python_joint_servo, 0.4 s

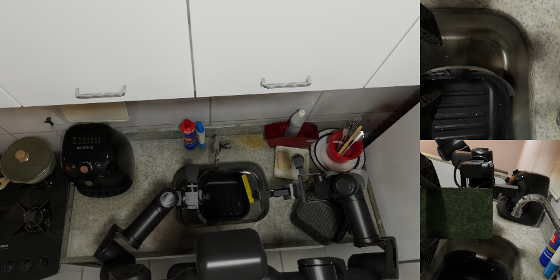R joints -9 -48 0 -102 -100 83 15, 327 -140 225, 4 92 -39, 27 -39 -88, 65. L joints -25 28 -45 -101 108 46 82, 386 87 29, 26 -1 -97, -2 -100 1, 67. Camera 40 38 1377, 42 -2 -91, -6 -100 0
right.servo_j([-0.149, -0.840, 0.008, -1.776, -1.739, 1.455, 0.269])
right.gripper.move(0.065)
left.servo_j([-0.437, 0.496, -0.783, -1.765, 1.883, 0.804, 1.424])
left.gripper.move(0.067)

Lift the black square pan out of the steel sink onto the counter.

right.servo_j([-0.136, -0.937, 0.082, -1.782, -1.843, 1.359, 0.247])
right.gripper.move(0.054)
left.servo_j([-0.481, 0.504, -0.852, -1.730, 1.918, 0.744, 1.421])
